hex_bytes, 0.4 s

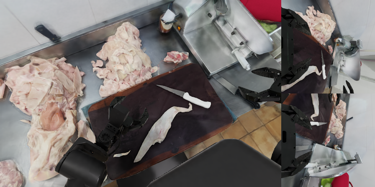R 412 622 299, -57 58 58, 70 -2 71, 95. L -14 684 224, 42 49 76, 86 4 -51, 95. Camera 807, 0 94 35, 100 0 0

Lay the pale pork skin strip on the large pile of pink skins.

8008008008008008000005FDC8485A72370282B000
